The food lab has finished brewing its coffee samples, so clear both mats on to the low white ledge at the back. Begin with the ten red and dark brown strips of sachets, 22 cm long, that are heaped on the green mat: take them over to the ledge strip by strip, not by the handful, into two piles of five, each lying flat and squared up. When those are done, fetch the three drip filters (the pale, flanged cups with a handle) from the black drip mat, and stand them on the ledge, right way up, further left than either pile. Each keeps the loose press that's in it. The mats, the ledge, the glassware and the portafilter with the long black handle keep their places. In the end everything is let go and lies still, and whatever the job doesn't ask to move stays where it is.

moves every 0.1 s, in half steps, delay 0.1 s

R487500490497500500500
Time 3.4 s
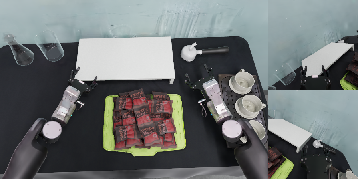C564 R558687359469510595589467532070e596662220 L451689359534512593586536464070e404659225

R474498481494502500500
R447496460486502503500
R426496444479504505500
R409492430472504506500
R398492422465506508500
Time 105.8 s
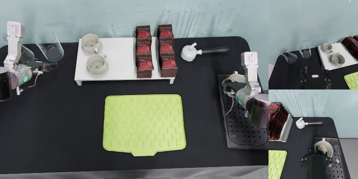C564 R583694347497569573600500505005e617637228 L414675363510568572599500485069e384627241

R377484438500482500496
R373486442500480500496
R367486448501478501496
R367486457501478501496
R363486461501476501496e462544517
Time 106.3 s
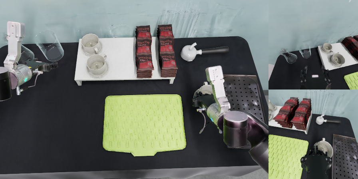C564 R552692333485569571598499521005e614642228 L414675363510568572599500485069e384627241

R361482470503476503496e451548525
R358482475502476504496
R358484484500476503496
R358480492503476503496
R360482497503478503496
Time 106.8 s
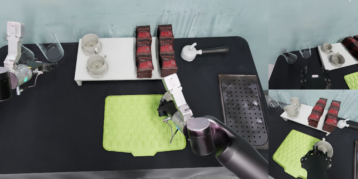C564 R517690327470569566591500542005e600652237 L414675363510568572599500485069e384627241

R360484497501478501496
R360482508501478501496
R360482519503480503496
R378482550503482503496
R396484572501482501496
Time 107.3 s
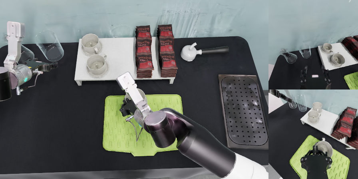C564 R483689329457569558581501558005e581654252 L414675363510568572599500485069e384627241

R439482610504486498496
R465484630503488500496
R501486636504494498496
R515486627
R517488593
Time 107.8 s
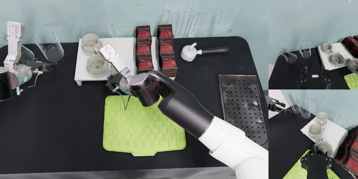C564 R475688357451569554575501566005e568642268 L414675363510568572599500485069e384627241

R512488566
R502490532
R502492513
R497494503
R499494501
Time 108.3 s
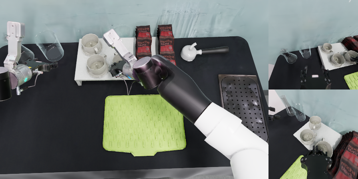C564 R477687365452569555575500566005e564636272 L414675363510568572599500485069e384627241

R499494501
R499494501
R499494501
R500496503
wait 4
R499510504
R496520507
R496520504
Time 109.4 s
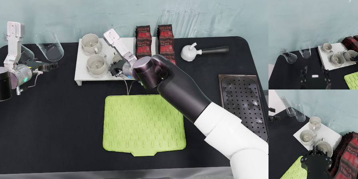C564 R477688367452568555576500565005e563636272 L414675363510568572599500485069e384627241

R496512499
R499508499500498500521
R499508499500498500521
R501508499499500499516
R500504497
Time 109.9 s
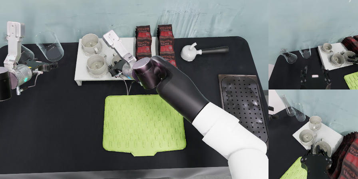C564 R476689367451568555575500566024e563636273 L414675363510568572599500485069e384627241

R498490496
R498478496
R507452487
R514438477
R531442450501500501540
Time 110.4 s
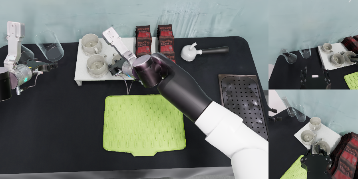C564 R478681364452569555575500566024e568636271 L414675363510568572599500485069e384627241

R545456424501498501540
R553478410497498500533
R553486410497500500514
R538492431499500501505e563508469
R526498453e548492482
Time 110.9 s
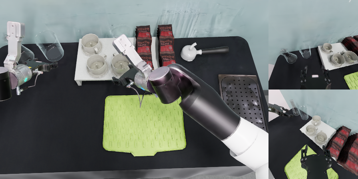C564 R488673345451568555575501566069e582641265 L414675363510568572599500485069e384627241

R515500478
R504502493
R500506494
R498504496
R498504496
R498506496
R498504496
R500504497
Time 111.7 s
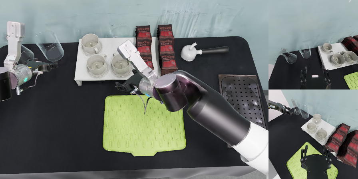C564 R490672343452568555575500566069e587640263 L414675363510568572599500485069e384627241

hold
hold
hold
hold
hold
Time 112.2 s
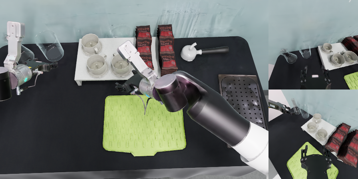C564 R490673342451568555575501566069e587640263 L414675363510568572599500485069e384627241

hold
hold
hold
hold
hold
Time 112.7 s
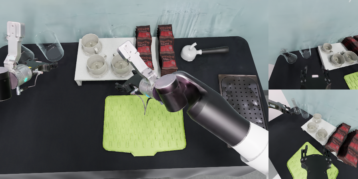C564 R490673342451568555575500566069e587640263 L414675363510568572599500485069e384627241

hold
hold
hold
hold
hold
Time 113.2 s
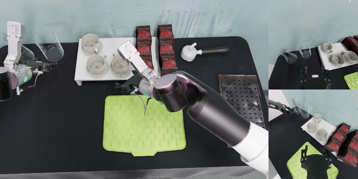C564 R490673342451568555575500566069e587640263 L414675363510568572599500485069e384627241

done
